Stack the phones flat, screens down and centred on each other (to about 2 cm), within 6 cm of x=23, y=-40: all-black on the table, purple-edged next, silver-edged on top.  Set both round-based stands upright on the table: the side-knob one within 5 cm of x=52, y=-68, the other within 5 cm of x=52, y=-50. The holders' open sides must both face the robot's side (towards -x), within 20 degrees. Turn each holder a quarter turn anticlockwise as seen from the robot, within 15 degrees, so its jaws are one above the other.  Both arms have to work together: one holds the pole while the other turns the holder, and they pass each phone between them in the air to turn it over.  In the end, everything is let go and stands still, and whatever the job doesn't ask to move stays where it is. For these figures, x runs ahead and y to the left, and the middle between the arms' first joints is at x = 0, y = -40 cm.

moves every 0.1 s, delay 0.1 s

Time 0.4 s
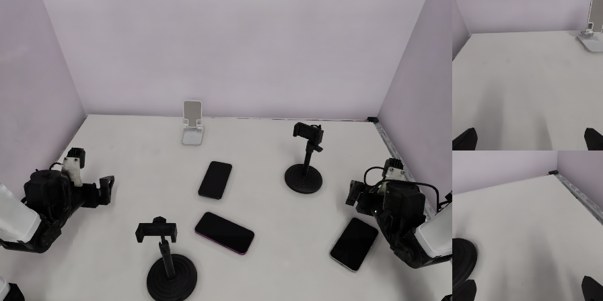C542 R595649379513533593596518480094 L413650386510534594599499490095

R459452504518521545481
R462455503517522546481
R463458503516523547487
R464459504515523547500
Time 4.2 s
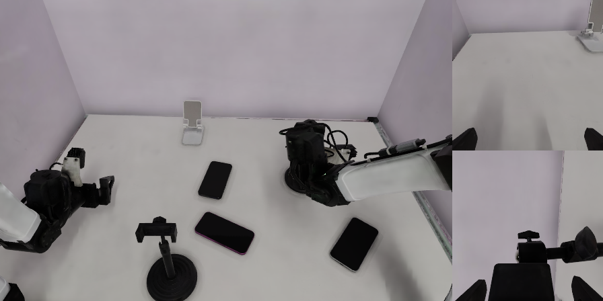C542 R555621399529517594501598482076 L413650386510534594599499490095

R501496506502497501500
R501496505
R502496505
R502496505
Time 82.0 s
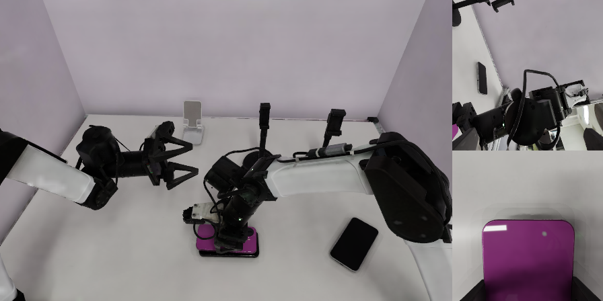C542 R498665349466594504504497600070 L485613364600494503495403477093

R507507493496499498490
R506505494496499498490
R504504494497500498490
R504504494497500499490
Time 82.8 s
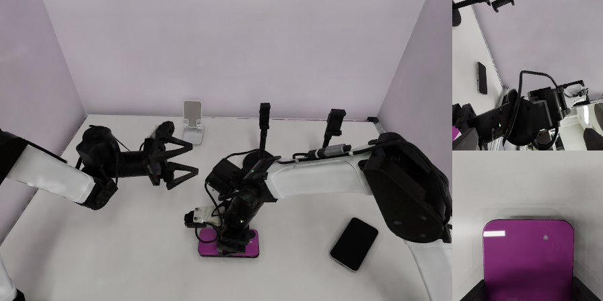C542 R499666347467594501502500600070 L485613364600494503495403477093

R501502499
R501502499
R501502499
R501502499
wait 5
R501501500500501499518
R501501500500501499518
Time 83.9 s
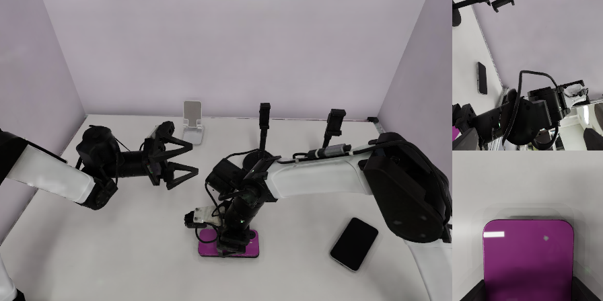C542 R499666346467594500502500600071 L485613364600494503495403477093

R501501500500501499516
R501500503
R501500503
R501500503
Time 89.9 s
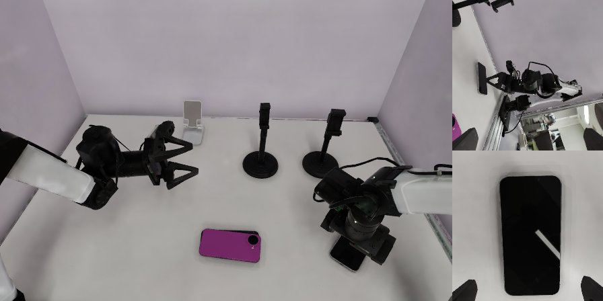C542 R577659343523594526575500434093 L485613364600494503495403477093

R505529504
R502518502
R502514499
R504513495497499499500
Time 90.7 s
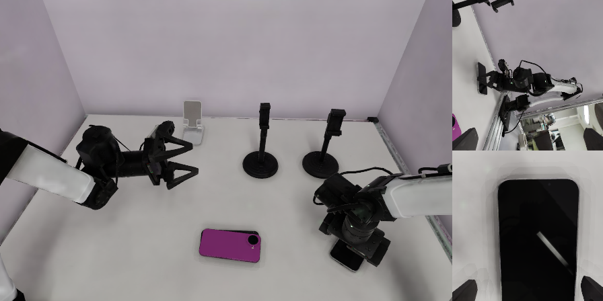C542 R578666346522594528576501435093 L485613364600494503495403477093

R503507495
R500503498
hold
hold
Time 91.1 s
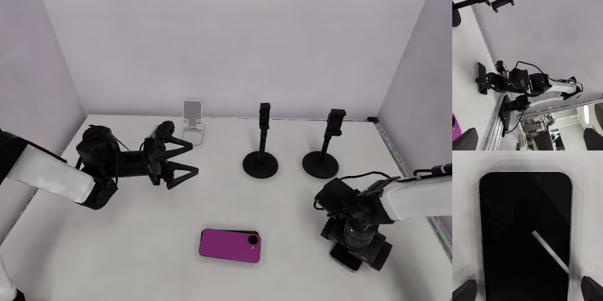C542 R579668344524594525576498435093 L485613364600494503495403477093

hold
R500499500500500501460
R500499500500500500460
R500499500500500500469
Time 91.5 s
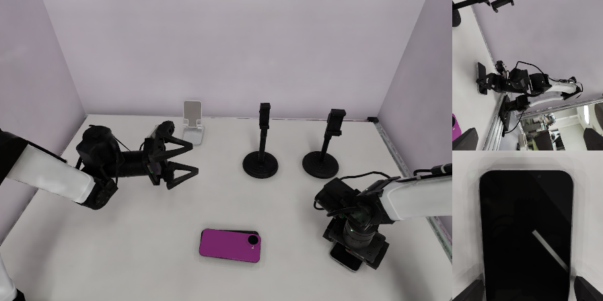C542 R579668344523594525576498435076 L485613364600494503495403477093

R500499500500500500480
R500499500500500500479
R500499500500500500479
R500493500 L508500500
R499487500 L516499500
R489471502505497506490 L533498501
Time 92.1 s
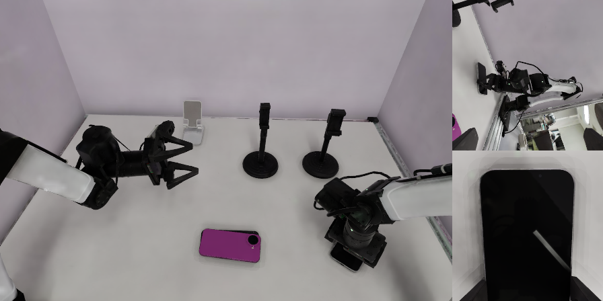C542 R579668344523594524576498435071 L485613364600493503494403477093

R478455506509495511490 L547499502
R457442513518491522490 L543503505498498501500
R440437518524488529490 L532507507497496502500
R428441518527485534490 L515509510496495503500
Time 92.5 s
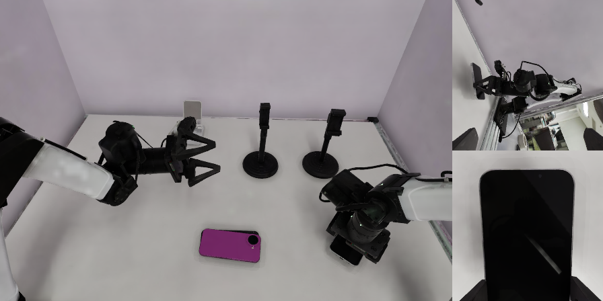C542 R575658344512594532578512438071 L499610362600491498491404474093

R422443520529485538490 L505509511496495503500
R420445521530485540490 L502507508497496502500
R419446521531485542490 L501507506497497502500
R417442523533485544490 L501507505497498502500
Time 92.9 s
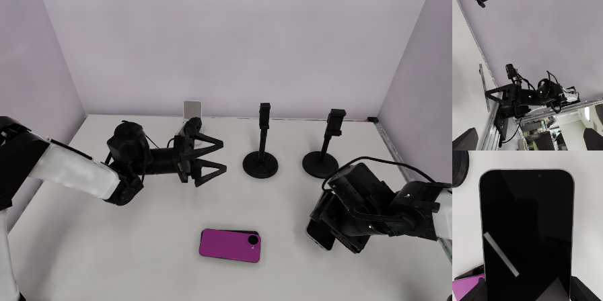C542 R556646347477582552576548457071 L501610364600492501493404474093

R413434524535485546490 L501507505497498502500
R411426525536484549490 L501506503498498502500
R409420524537484550490 L500504502
R413416521538484551490
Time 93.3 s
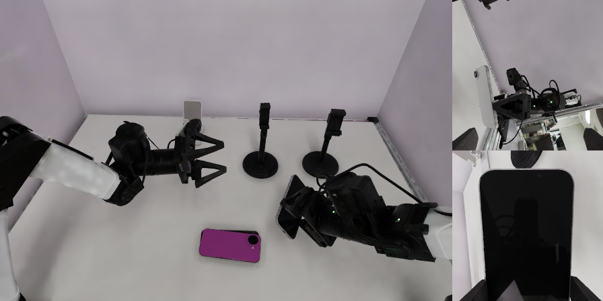C542 R536639351447557562560577480071 L501612365600494503495403476093

R414409518540483553490
R426410513537485549490
R437412508535486545490
R453415504530489538490
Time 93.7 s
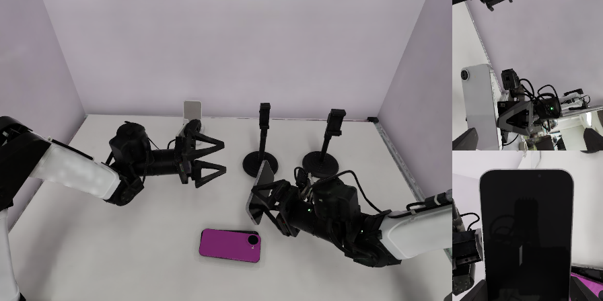C542 R518635356429530564538592499071 L501613365600494504495403477093

R468416501525492532490
R482420498521495525490
R488432497517496520490
R490443497514497516490
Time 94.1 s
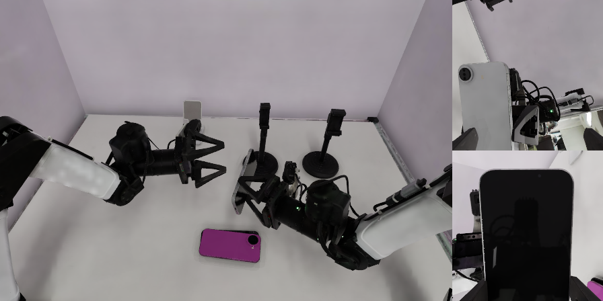C542 R511628358422510562522597512071 L501613365600494504495403477093

R491448497513497515490
R492452497512497514490
R495461497510498511490
R499473497507499508490
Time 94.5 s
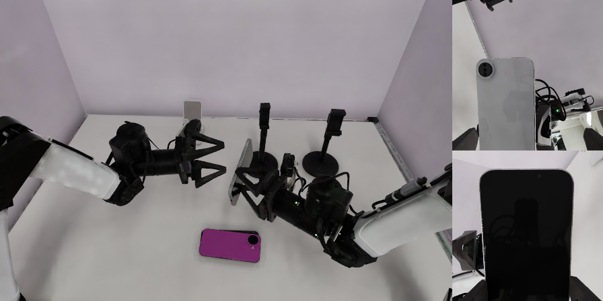C542 R508620358421500561514597519071 L501613365600494504495403477093

R501483498504500505490
R502490499502500503490
R501496500
hold
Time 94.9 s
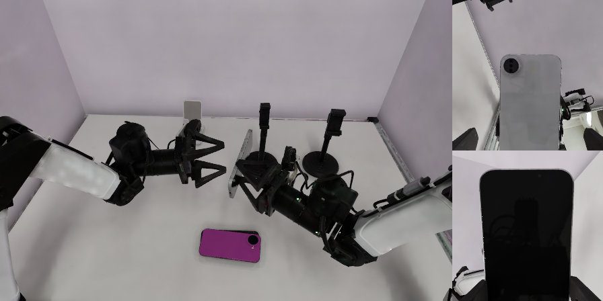C542 R508614357420492560508597525071 L501613365600494504495403477093

R500504501
R500504501
R500504501
R500504501
R500504501
R500504501 L500498500
R500504501
R500504500
R500504500
R500503500
R500502500
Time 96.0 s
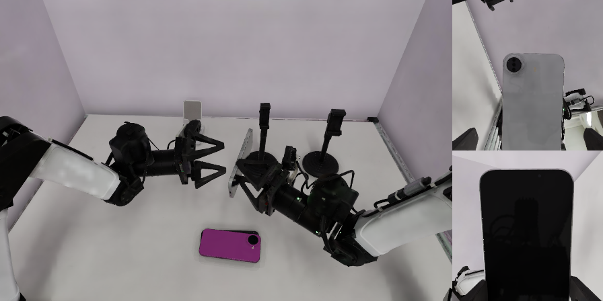C542 R508614357420492560508597525071 L501613365600495504496403477093

hold
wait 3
L509498501501501500500
L516497501
L521497502501502501500
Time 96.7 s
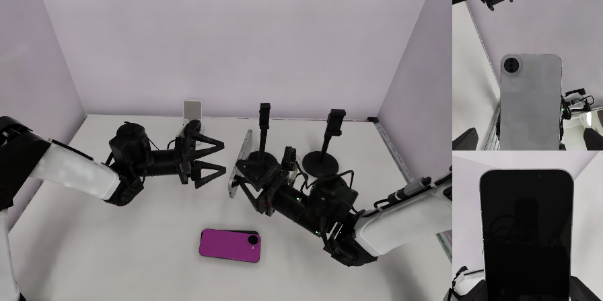C542 R508614357420492560509597524071 L501612365600494504495403476093

L518500503
L516508506498500503500
L514515508496499505500
L515516509496499505500
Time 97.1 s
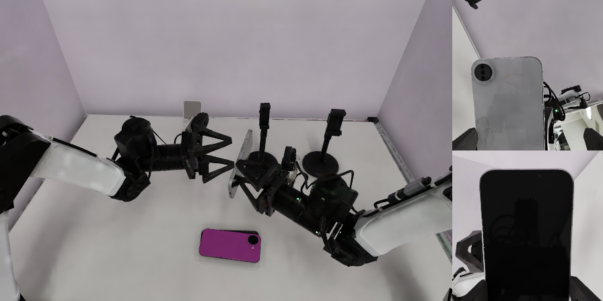C542 R508614357420492560509597524071 L505608364600492501492404472093

L516517509496499505500
L516519508496499505500
L514521508495499505500
L513520508495499505500
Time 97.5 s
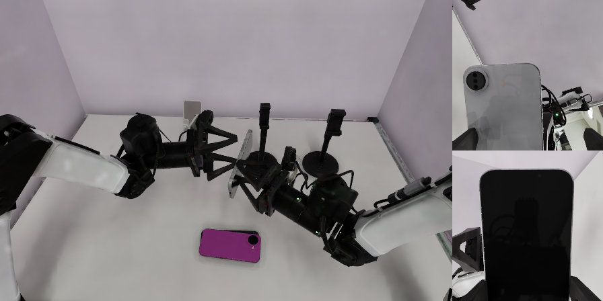C542 R508614357420492560509597524071 L508607364600492500493405471093

L512519508496499505500
L510518508496499505500
L509518508496499504500
L508518507496500504500
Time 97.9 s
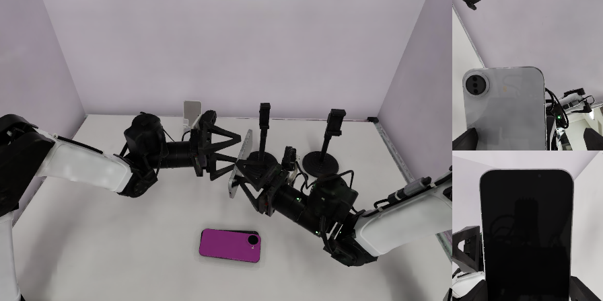C542 R508614358420492560509597524071 L510607364600493500494404471093

L508518506496500504500
L507518506496500504500
L507518505496500504500
L506517504496500504500
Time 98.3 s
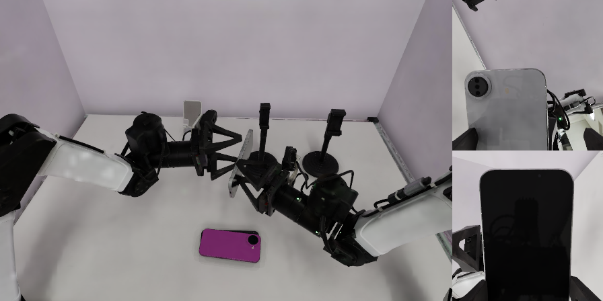C542 R508614358421492561509597524071 L510608365600494501494404471093

L504514502496500503500
L502506500
hold
L499496501
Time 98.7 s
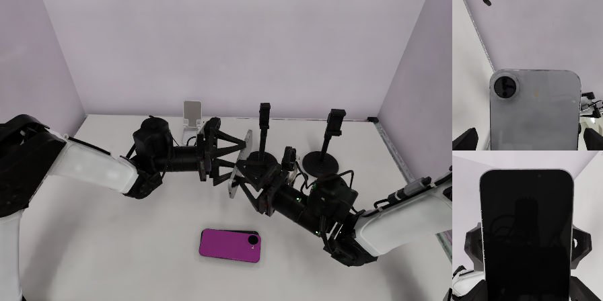C542 R508614357420493560509597524071 L512613366600498501498403476093

L499495501
L499496501
L499496501
L499496500
L499496500
L499497499
L500497499
L500497499
L500497499
L499497500
L499497500
L499498500
hold
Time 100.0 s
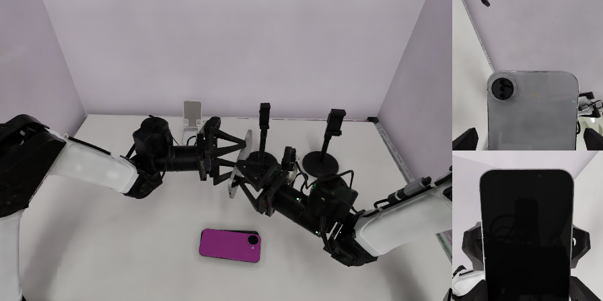C542 R508614357420493560509597524071 L512612366600497501497403475093

hold
hold
hold
L500499499500500500460
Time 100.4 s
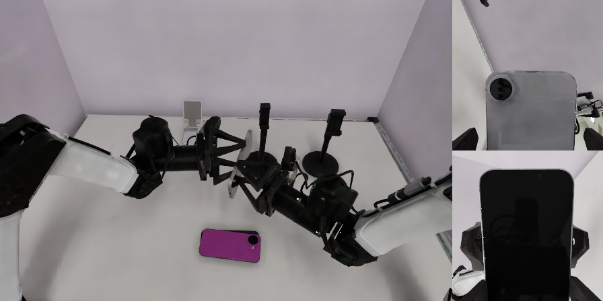C542 R508614357420493560509597524071 L512612366600497501497403475093

L500499499500500500460
L500500500500500500470
L500499500500500500479
L500499500500500500479
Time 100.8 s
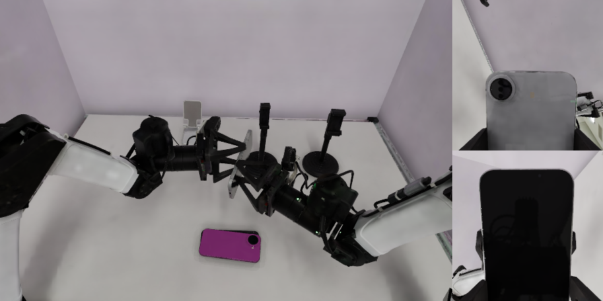C542 R508614357420493560509597524071 L512612366600497501497403475071

L500499499500500500479
R500500500500500500517
R500500500500500500517
R500500500500500500516
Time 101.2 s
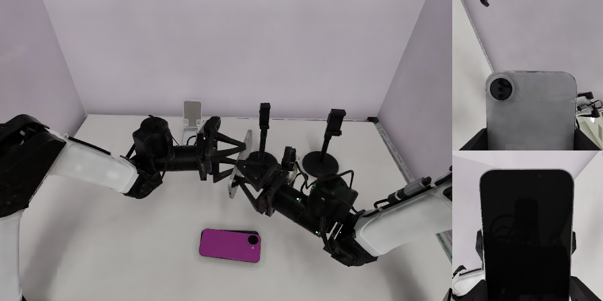C542 R508614357420491560508597525078 L512612366600497501497403475071

R500505501
R499508501
R499507501
R500507501
R505508497 L495501499501501501490
R510508494 L491503499502502502490
R526503484 L487511494509506507490
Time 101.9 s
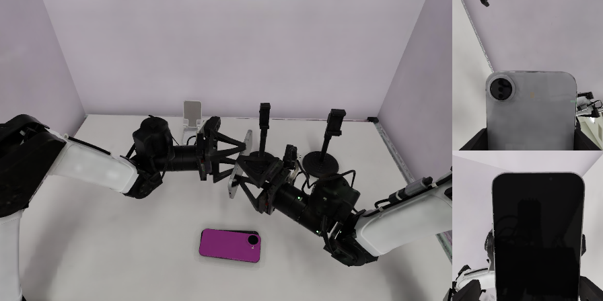C542 R508612357420490560507596526087 L512612366600497501497403475071

R541498476 L484519490515510512490
R553486472 L486527485524516518490
R557479474 L489533480529520522490
R546489483497501496500 L495535476532524525490
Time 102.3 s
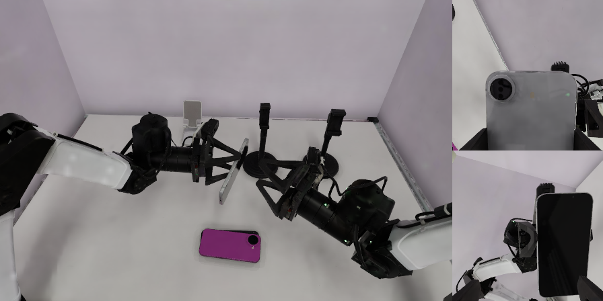C542 R520605349421485559503596528087 L509618364599509494506407464071

R534506490494500493500 L497536475534527525490
R513529497491499489500 L497539471533528527490
R502544503488499487500 L496545467532529528490
R497542504490499488500 L496554466530528531490
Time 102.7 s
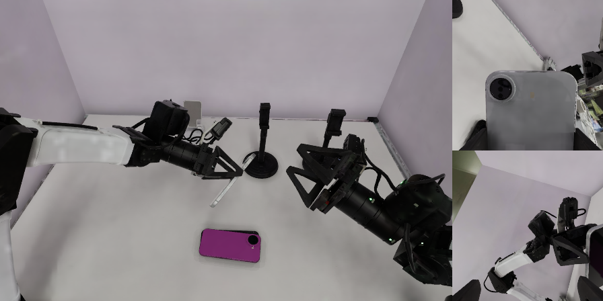C542 R532594344422479559499595533087 L509622361592535483515427433071

R498535504491500491500 L495564468529527533490
R499530504493500493500 L492569472528526534490
R500528504494501493500 L491566474529526534490
R500524504495501494500 L491562477529525532490
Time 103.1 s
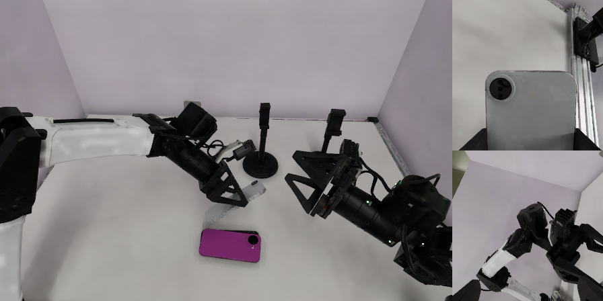C542 R531598344420486559504596529087 L511634352573565478513456411071

R500516503496501496500 L492558480530525532490
R500506502 L492558484528523530490
L491558488526521528490
L490555493519515522490
